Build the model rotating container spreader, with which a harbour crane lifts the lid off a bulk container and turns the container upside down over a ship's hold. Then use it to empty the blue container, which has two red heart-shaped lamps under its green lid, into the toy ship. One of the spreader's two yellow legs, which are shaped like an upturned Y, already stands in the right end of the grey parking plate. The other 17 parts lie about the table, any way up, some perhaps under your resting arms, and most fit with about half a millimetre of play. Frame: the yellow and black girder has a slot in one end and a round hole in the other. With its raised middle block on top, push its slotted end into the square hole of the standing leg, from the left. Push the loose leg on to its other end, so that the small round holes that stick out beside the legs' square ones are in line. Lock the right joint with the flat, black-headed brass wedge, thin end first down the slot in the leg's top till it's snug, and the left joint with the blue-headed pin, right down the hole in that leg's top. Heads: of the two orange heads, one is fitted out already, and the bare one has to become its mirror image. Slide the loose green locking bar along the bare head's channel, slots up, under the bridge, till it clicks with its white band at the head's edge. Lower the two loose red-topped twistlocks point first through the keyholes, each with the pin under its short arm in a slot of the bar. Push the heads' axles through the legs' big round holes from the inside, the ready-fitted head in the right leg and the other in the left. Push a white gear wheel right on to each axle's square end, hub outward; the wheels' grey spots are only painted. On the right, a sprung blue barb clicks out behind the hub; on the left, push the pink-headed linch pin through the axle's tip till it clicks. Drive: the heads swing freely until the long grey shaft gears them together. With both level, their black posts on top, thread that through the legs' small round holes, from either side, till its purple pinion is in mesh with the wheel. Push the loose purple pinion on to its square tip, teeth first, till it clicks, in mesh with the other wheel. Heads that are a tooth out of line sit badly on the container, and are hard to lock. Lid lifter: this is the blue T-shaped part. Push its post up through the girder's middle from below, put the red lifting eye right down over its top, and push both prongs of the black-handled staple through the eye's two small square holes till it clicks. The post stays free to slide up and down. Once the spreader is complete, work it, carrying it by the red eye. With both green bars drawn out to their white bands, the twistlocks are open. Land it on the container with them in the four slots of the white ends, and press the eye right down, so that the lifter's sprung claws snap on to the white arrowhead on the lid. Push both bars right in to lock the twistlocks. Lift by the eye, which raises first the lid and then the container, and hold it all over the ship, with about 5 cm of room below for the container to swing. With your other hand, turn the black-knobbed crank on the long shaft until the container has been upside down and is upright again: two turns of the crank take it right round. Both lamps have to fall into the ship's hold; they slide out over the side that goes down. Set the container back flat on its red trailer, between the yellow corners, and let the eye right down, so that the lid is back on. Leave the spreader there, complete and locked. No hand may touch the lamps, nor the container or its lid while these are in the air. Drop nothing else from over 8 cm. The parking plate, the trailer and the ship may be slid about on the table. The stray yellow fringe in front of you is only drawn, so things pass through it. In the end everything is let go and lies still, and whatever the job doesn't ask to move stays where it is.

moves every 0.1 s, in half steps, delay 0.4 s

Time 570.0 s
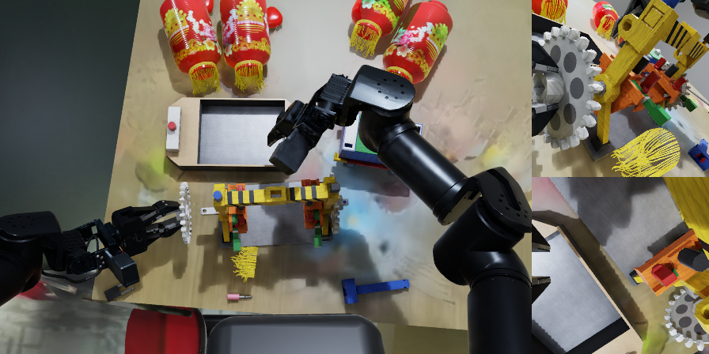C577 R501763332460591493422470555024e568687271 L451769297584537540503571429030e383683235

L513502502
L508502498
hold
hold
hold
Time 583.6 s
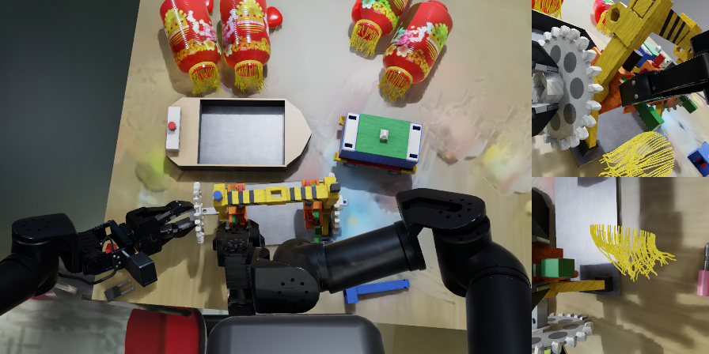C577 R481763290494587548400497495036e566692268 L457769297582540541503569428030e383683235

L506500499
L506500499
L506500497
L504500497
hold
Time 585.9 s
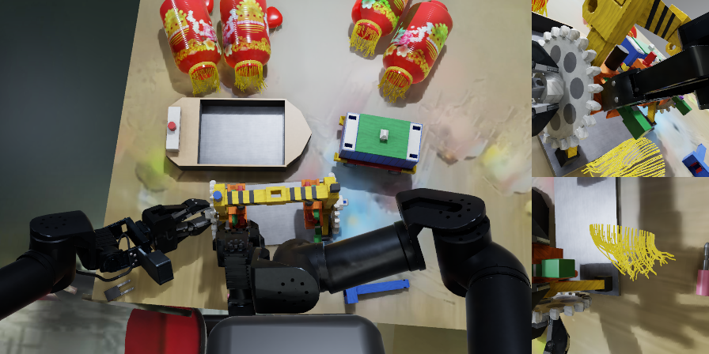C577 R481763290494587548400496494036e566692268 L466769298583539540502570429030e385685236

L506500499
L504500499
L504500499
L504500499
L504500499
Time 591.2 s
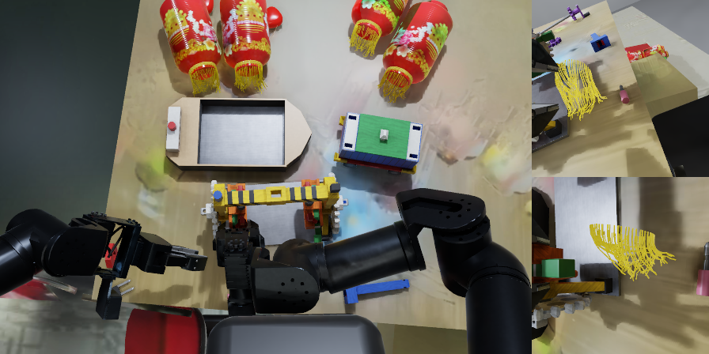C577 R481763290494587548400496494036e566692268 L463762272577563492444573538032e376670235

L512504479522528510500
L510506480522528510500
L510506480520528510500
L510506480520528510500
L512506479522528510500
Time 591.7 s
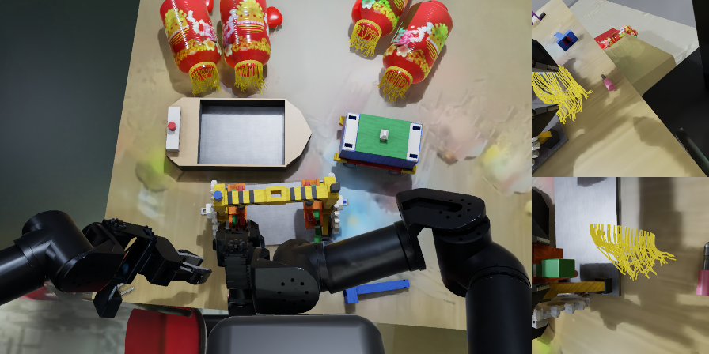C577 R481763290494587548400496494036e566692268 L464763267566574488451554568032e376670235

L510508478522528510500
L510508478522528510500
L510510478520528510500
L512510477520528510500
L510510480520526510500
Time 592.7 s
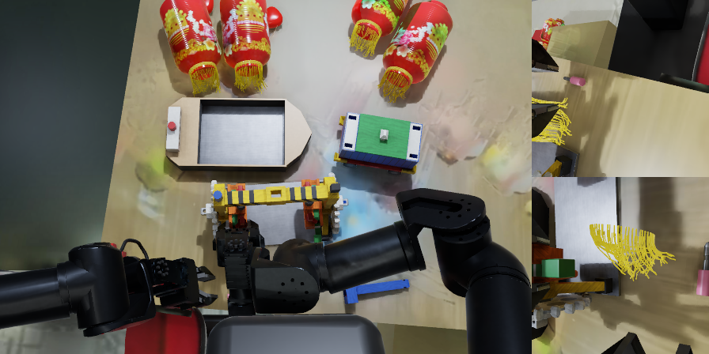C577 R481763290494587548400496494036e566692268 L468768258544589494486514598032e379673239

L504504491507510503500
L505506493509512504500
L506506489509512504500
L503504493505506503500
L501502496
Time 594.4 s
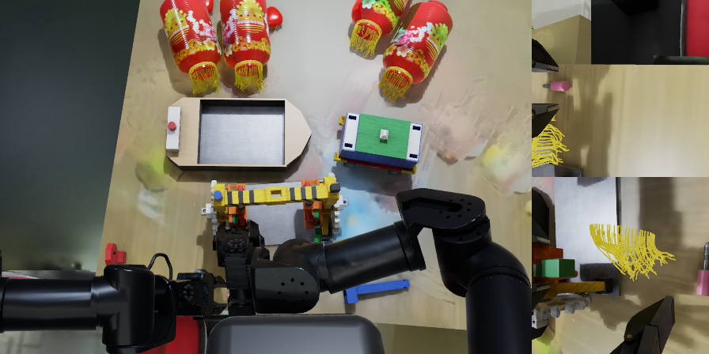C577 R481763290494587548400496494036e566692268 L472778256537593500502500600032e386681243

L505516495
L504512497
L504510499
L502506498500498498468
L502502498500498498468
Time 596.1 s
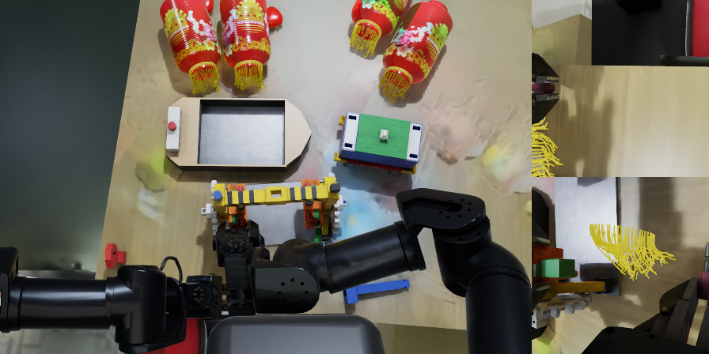C577 R481763290494587548400496494036e566692268 L476782254538593499501500600011e389685244

hold
hold
hold
hold
hold
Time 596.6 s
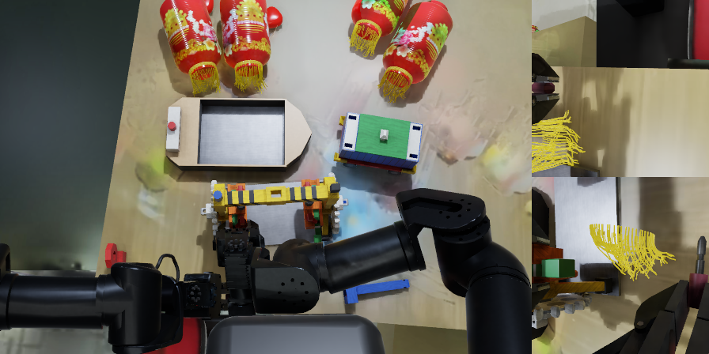C577 R481763290494587548400496494036e566692268 L476774255538592500501500600011e386681244

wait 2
L482498501495498497490
L462496505491494496490
L445498513482486493490
L452494515473482489490
L454492523473480489490
L460490526473478487490
L466492523473478487490
L468492525475476488490
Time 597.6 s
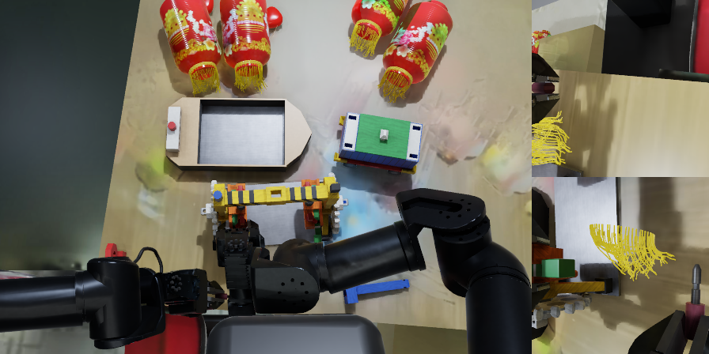C577 R481763290494587548400496494036e566692268 L469773255544590492496511599011e381676240

L473492519473476489490
L475492519473476487490
L479494520475476487490
L477494519475476488490
L481494516473476489490
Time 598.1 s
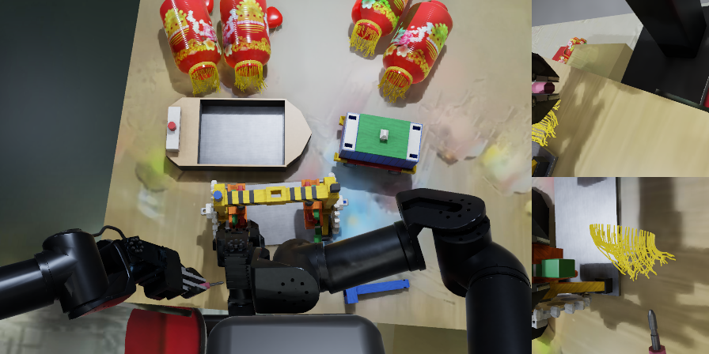C577 R481763290494587548400496494036e566692268 L462770260556581481482534592011e377671236

L481494518474474491490
L485494517476474490490
L487492515475474488490
L487494515476474490490
L487494517476474490490
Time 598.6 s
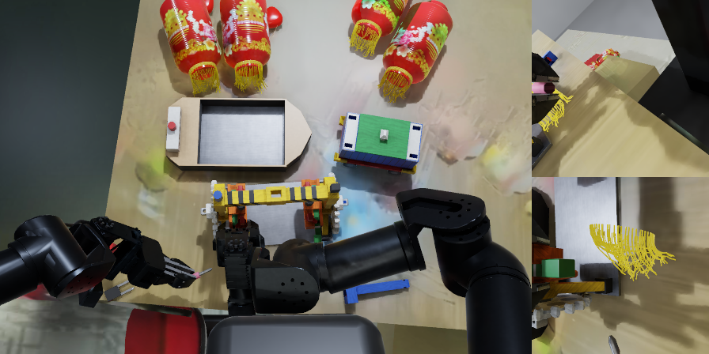C577 R481763290494587548400496494036e566692268 L457767264570568476470558576011e376670235

L489494516474474491490
L491494514474474491490
L492494514474474491490
L491494514474474493490
L493494516474472493490
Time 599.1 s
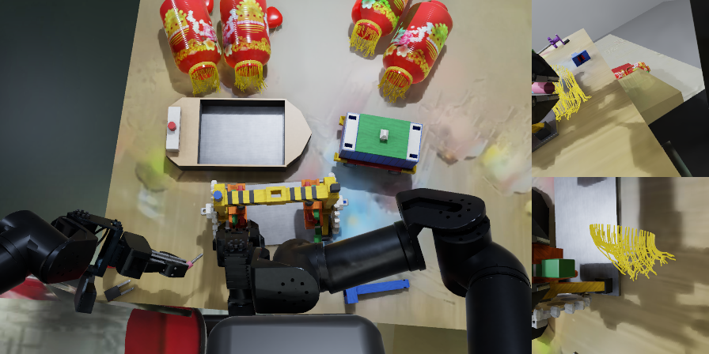C577 R481763290494587548400496494036e566692268 L454764268581555480461576552012e376670235

L493494516474472493490
L492496512475474495490
L494494513475474495490
L494494513474474493490
L492496514475474495490
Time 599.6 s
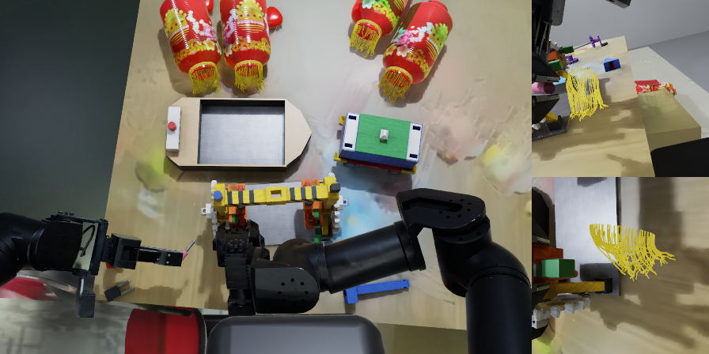C577 R481763290494587548400496494036e566692268 L452761273590543491459589520012e377672235

L494496513473474495490
L494494513473474495490
L494496513473474497490
L494494511473474497490
L494494511473474495490
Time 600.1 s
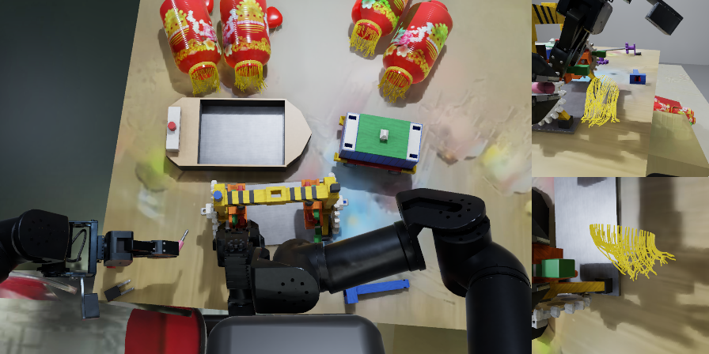C577 R481763290494587548400496494036e566692268 L451759278593537504464593489012e377672234

L494496511473474495490
L498496509471476496490
L499496506471476496490
L502494508471476496490
L500496508471476496490
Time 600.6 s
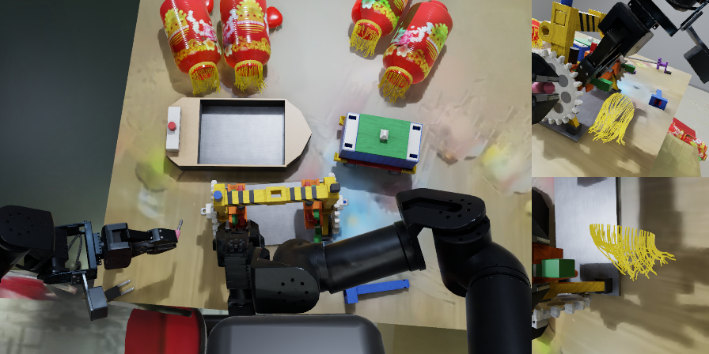C577 R481763290494587548400496494036e566692268 L450756282592535517473589462012e376672233

L502496508471478496490
L502496508471478496490
L503494507471478496490
L505494507471478496490
L507494507470480494490
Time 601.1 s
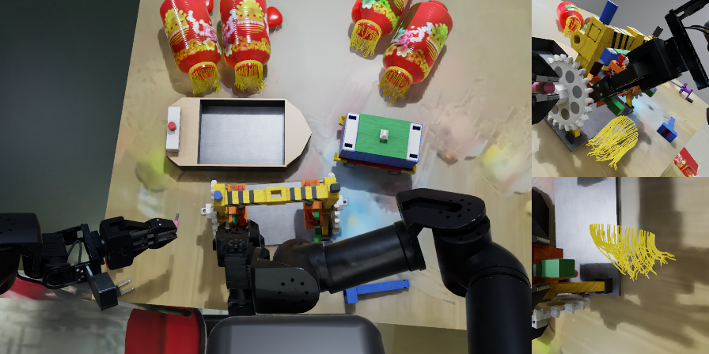C577 R481763290494587548400496494036e566692268 L450754287588537530490575434012e375670230

L509494506468480494490
L510494508468480494490
L512492510470480494490
L512492512470480494490
L516490511468482492490
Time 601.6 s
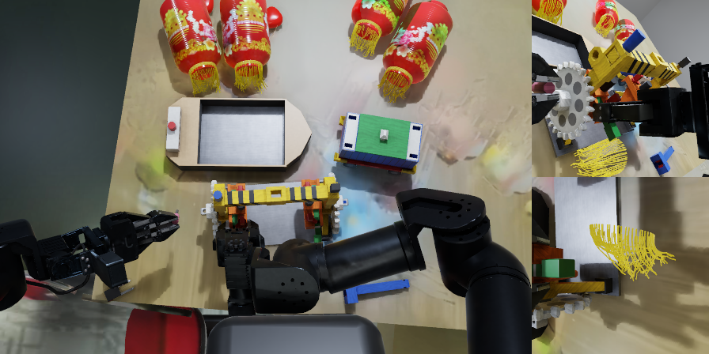C577 R481763290494587548400496494036e566692268 L451752290583542536507557418012e373668227

L521488512468482492490
L523486516470482492490e499502496
L531486512474484491490e502508500
L536490509474484491490
L540496505478490492490
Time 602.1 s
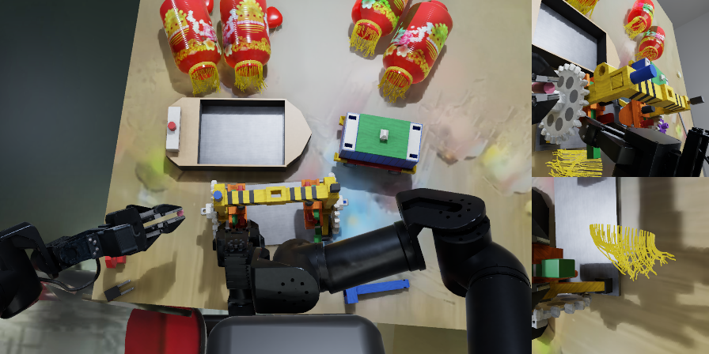C577 R481763290494587548400496494036e566692268 L454750294578549539529527408011e372665226

L538498507486494492490
L523500504493496495490
L515508501
L511514502498498500490
L510514500
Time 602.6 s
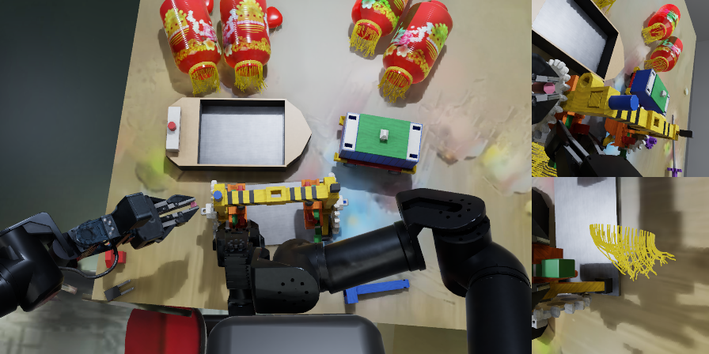C577 R481763290494587548400496494036e566692268 L461748297576552538542504409011e373666227

L506514497
L502516498
L501516496
L501514496
L501514496
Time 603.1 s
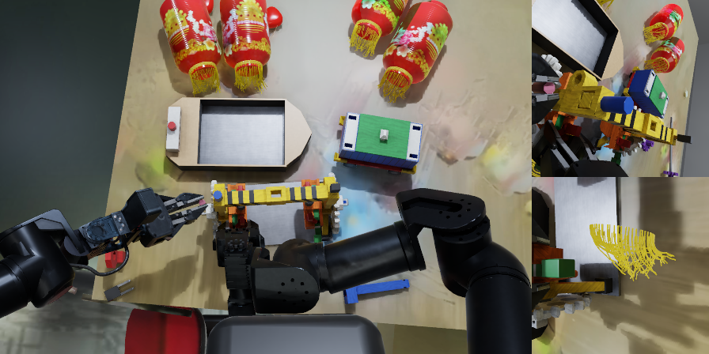C577 R481763290494587548400496494036e566692268 L464750298576552538544502410012e374669229

L504512497
L503508495
L503504495
L501502496
hold
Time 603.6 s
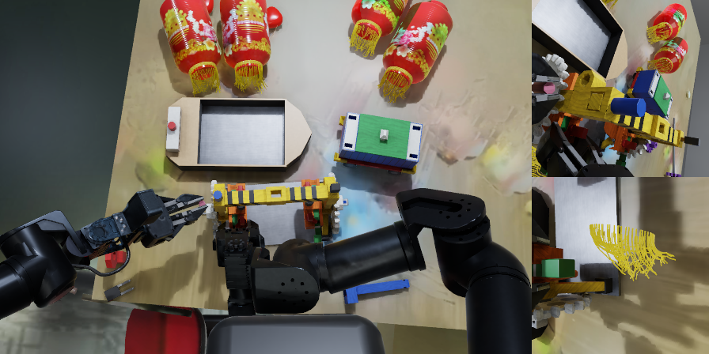C577 R481763290494587548400496494036e566692268 L464753298576553538544502410012e375671229

hold
L502502498
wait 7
L500506498
L497510496
L497510496
L500508498
L500508500
L500508500
L500508498
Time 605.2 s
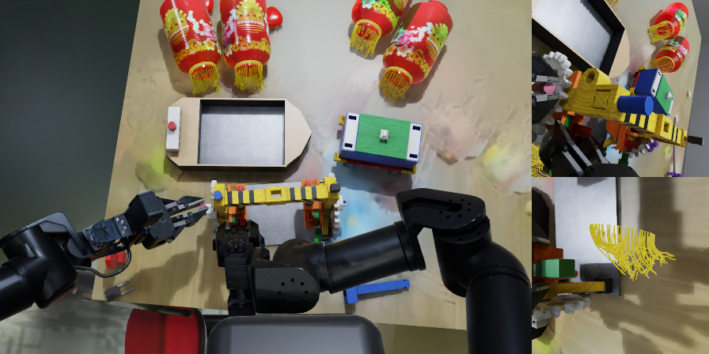C577 R481763290494587548400496494036e566692268 L464755298576553538544501410012e375672230

L500508498
L500508500
L500504500
hold
hold
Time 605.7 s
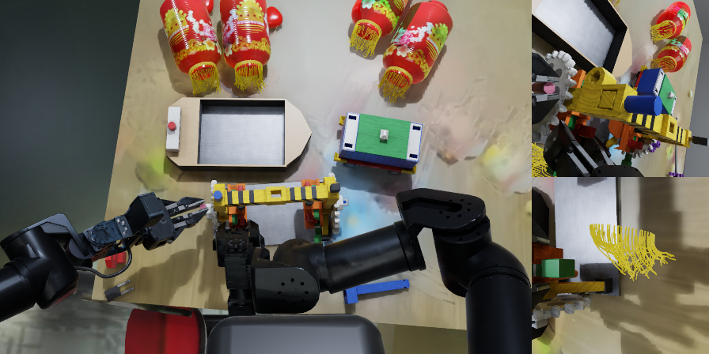C577 R481763290494587548400496494036e566692268 L464756297576552538544501410012e376673230

hold
L500502498501502496490
L498504498503502495490
L498510498
L500512500
L500514500
L500514500
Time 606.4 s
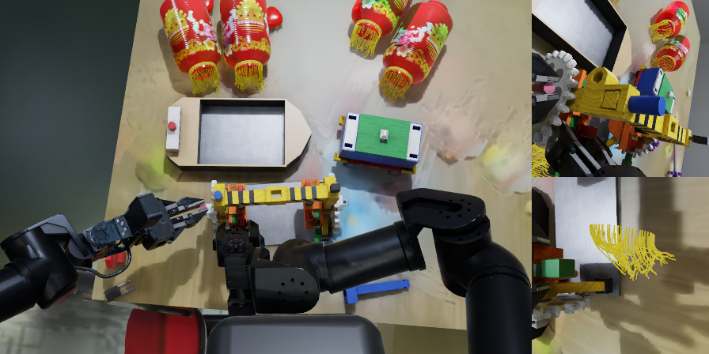C577 R481763290494587548400496494036e566692268 L464757297577551538543501410012e376674230

L500508500
L500506500
L500506500
L500508500
L500506500
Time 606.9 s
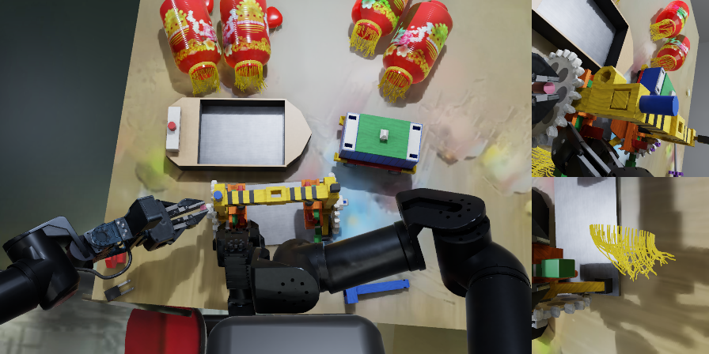C577 R481763290494587548400496494036e566692268 L464760297578550538543502410012e377675230

L500504500
hold
hold
hold
hold
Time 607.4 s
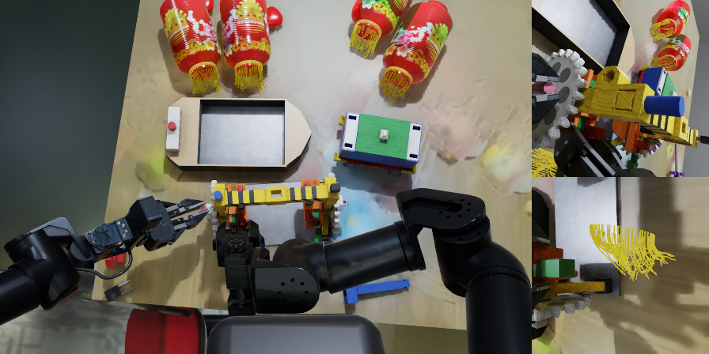C577 R481763290494587548400496494036e566692268 L463761297578550538543502410012e377676230

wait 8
R500502500 L500504498498500500516
R498504498 L500504498498500500516
R500504498500500500514 L500504500500500500513
R502504500500500500511
R502502500500500498509
R504504499
R504504499
R504504499
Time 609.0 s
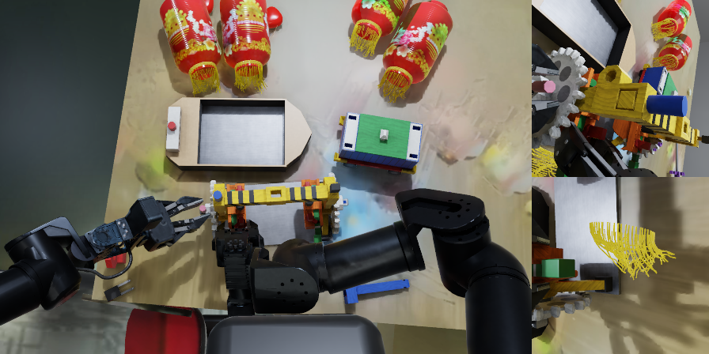C577 R480763290494587548400496494036e566692268 L463761297578550538543501410025e378676231

R504502499
R505492493
R504482487
R502486491
R503484495
R505478493e511504494
R504472489e511504494
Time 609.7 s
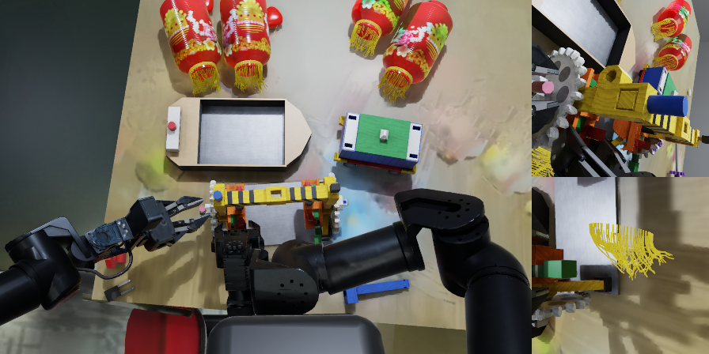C577 R480762289494587548400497494045e566692268 L463761297578550538543501410026e378676231

R504480487
R510482488 L495494497
R517480491 L489490494
R521478492 L485488495
R517482495 L487492494
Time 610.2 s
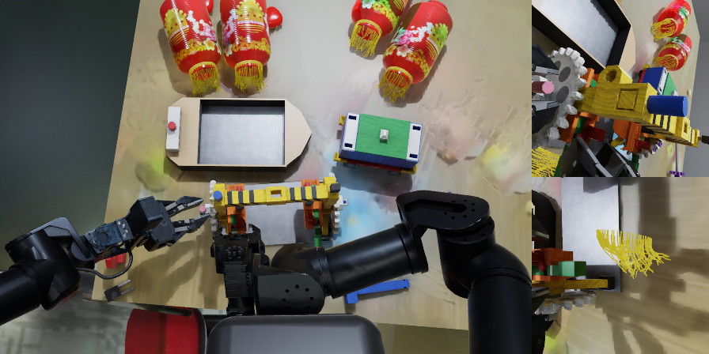C577 R481757286494587548400497494045e568692267 L463761297578550538543501410026e377676230

R522488498500502498487 L489490494
R529492501497502496487 L486490492
R533494502497502496491 L484490493
R533494504 L484492493
R533494502 L484490493
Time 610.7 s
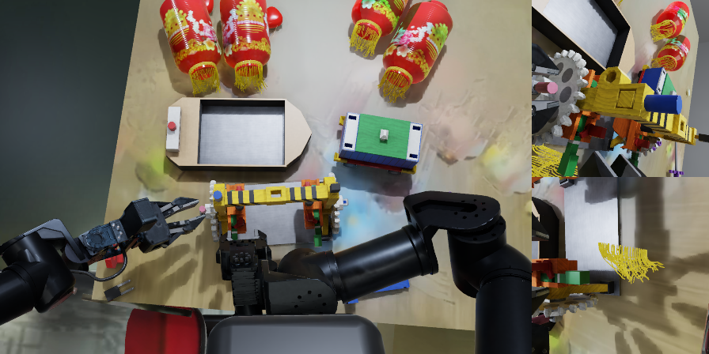C577 R484753283494588548400497494045e571691267 L461760296578550538543502410026e376674229

R533494500497500496500e524480508 L486490492
R533498500e522478508 L486492492
R532498506 L488492492
R535500503499500496500 L488492492
R535500501 L488492492
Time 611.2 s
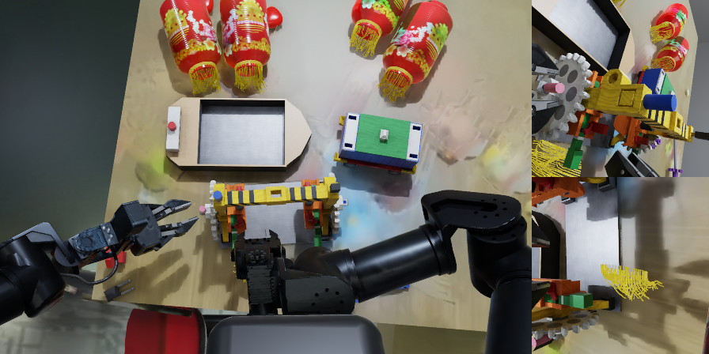C577 R491751283496589546400498495033e577689267 L458757295578550538543502410026e374671227

R535498501497502496500 L486494492
R535500501 L487494494
R533498502499500496500 L489492494
R531500502e519480504 L491492494
R531500502497500496500e519478504 L493496495
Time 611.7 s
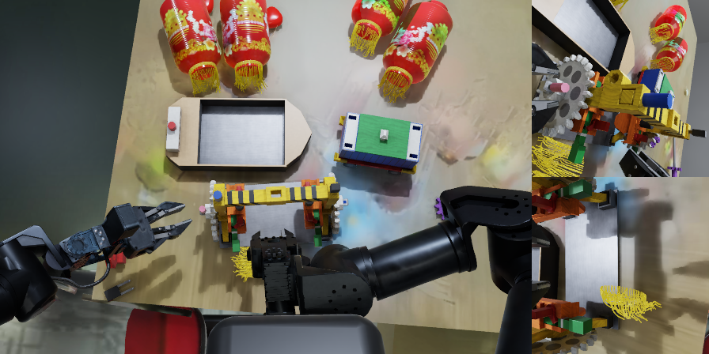C577 R498751283497589545400500495033e583685268 L455755293578550538543502410026e373669226

R533498504 L497498496
R533498504 L500500498
R535500501499502496500
R535502501
R533500502497500496500
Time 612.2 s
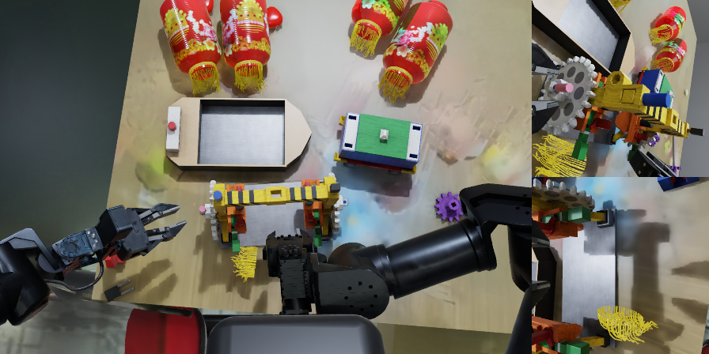C577 R506750283500590544400502495033e589681267 L453754292578550538543502410026e372667225

R535500499
R531498502499500496500
R531502502
R531500502497502496500
R535500501
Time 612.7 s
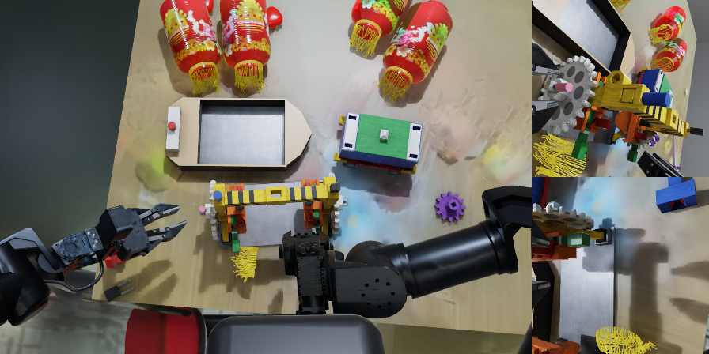C577 R513750283501591542400504495033e595678265 L453754292578550538543502410026e372667225

R533500502
R535502501497500496500
R535502501e519478494
R533498504499502496500
R531498502
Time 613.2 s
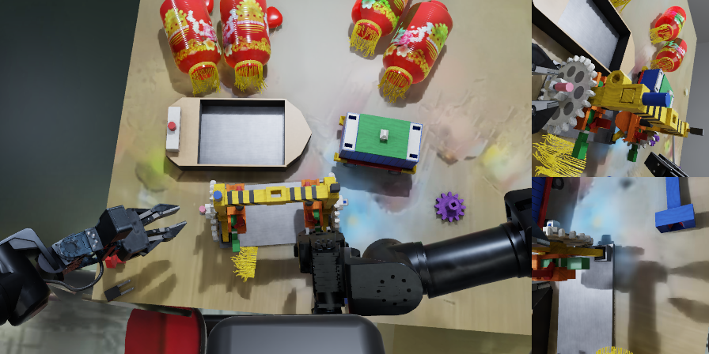C577 R519750284503591541400506495033e600675263 L453754292578550538543501410026e372667225

R531500500499500496500
R533502500
R535502501497502496500
R535500501
R533500502
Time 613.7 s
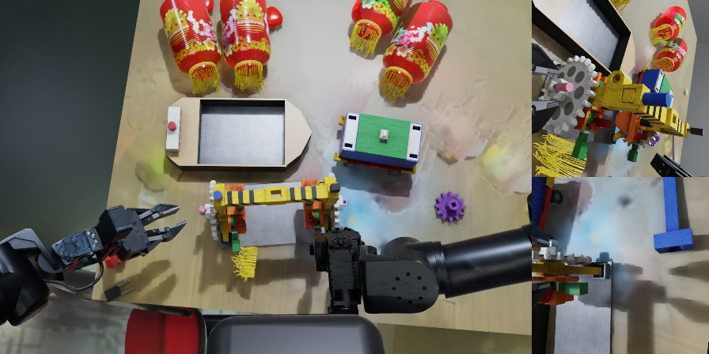C577 R527750284505592540400508496033e605671261 L453754292578550538543501410026e372667225

R535502501497500496500
R535502501
R531500502
R529500501499502496500
R527500501
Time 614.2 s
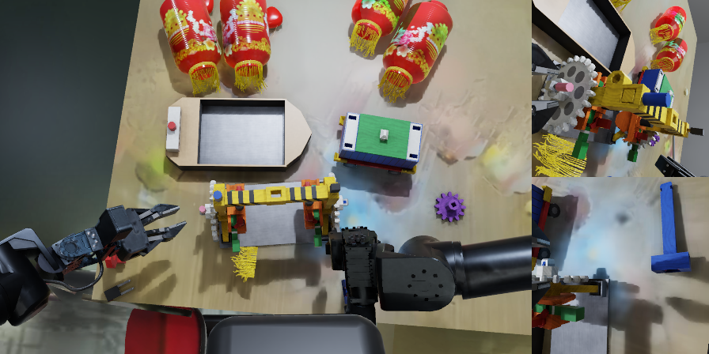C577 R535751284507592538401509496033e610668257 L453754292578550538543501410026e372667225

R522500500
R522500500498500498500
R520500500
R519500502
R516502501
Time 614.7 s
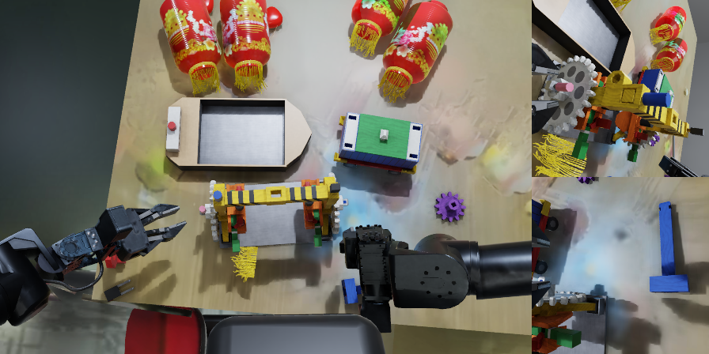C577 R541751284509592537401511496033e614665254 L453754292578550538543501410026e372667225

R516502501500500498500
R514500499
R515500501500502498500
R512500500
R510502500
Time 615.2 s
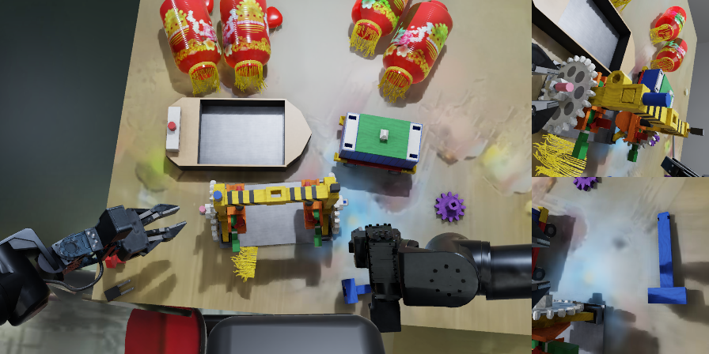C577 R545751284509593536401512495033e616663252 L453754292578550538543501410026e372667225

R510502500498500498500
R510500500
R511500502
R510500500
R510500500
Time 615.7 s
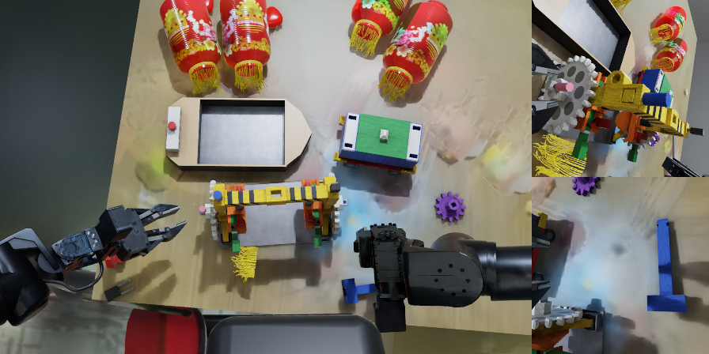C577 R547751284510593536401512496033e618662251 L453754292578550538543501410026e372667225

R510500500
R508500500
R508502500
R508502500500500498500
R510500500
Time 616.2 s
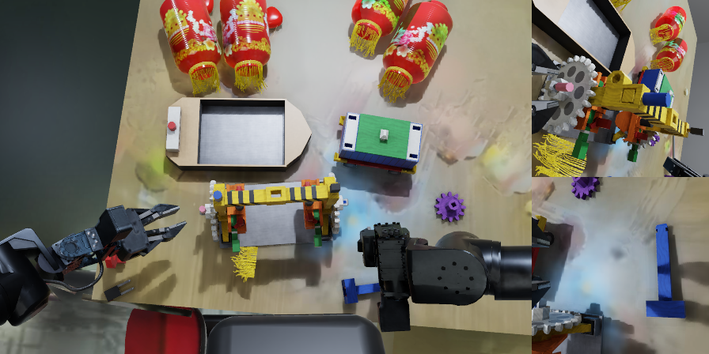C577 R549751284511593535401513496033e618662250 L453754292578550538543501410026e372667225

R510500500
R508500498
R504500499
hold
hold
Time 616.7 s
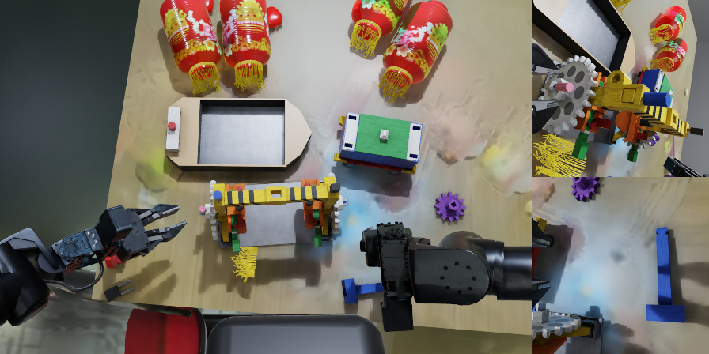C577 R550751284511593535401513495033e619661249 L453754292578550538543501410026e372667225

R502502502e500502500
R500502508502498500500e500504498
R496504519505496503500e499510496
R491506528505494505500e500514492
R494508534507494507500e502518487
R498508541509494506500e503520483
R506512544509494504500e504522479
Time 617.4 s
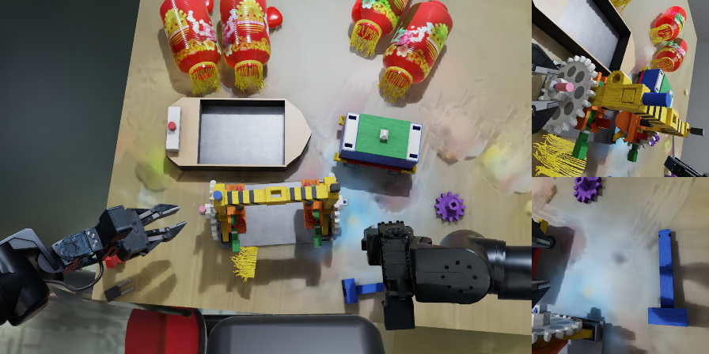C577 R550751286510593536401513494033e619662248 L453754292578550538543501410026e372667225

R513514548509494504500e504524477
R528518548507494503500e505524473
R542520549506496501500e506524468
R558522546506496497500e508524466
R573528539503498493500e507522464
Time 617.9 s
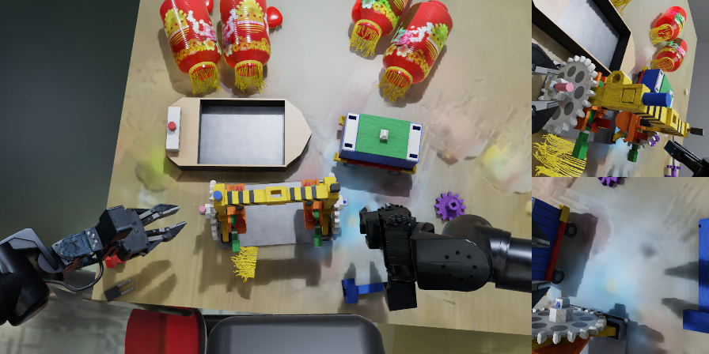C577 R549752296502590545401508488033e620666245 L453754292578550538543501410026e372667225

R592532531500500492500e509518462
R608534522498502488500e510514459
R626536510493504485500e510510457
R636534498491506485500e510508457
R648532486489508484500e512504457
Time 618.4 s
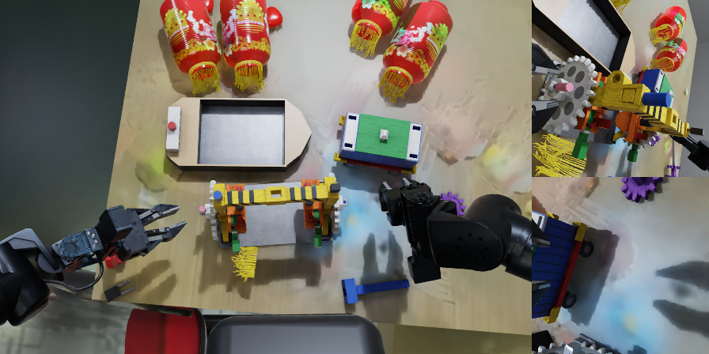C577 R561757309500587550402511482033e621671238 L453754292578550538543501410026e372667225

R655532470484510483500e510500459
R657526459482512483500e509498462
R655520450480514483500e509496464
R649514440480514483500e510492468
R638506437481514485500e508490470
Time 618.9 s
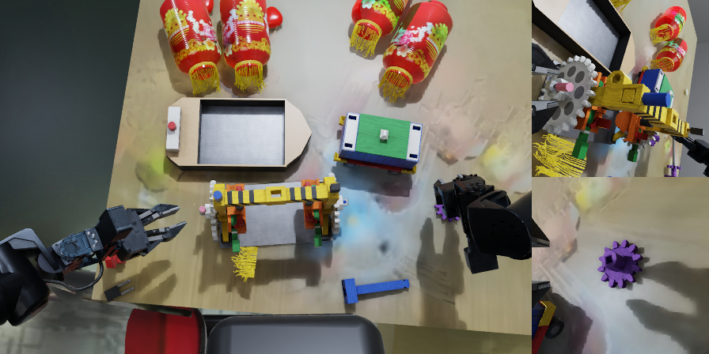C577 R593764311512589544404522483033e624673228 L453754292578550538543501410026e372667225

R626500435481514487500e509490472
R610496438484514489500e508490476
R593494441486514491500e506490480
R576494449488512492500e505492485
R556496461491508494500e504494489
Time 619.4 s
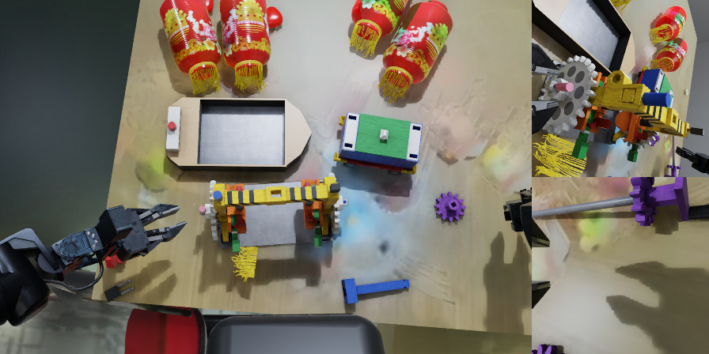C577 R629767299528592528406532488033e626672220 L453754292578550538543501410026e372667225

R532498475493504497500e503496493
R514498489e501498496
R506498497
R504500497
hold
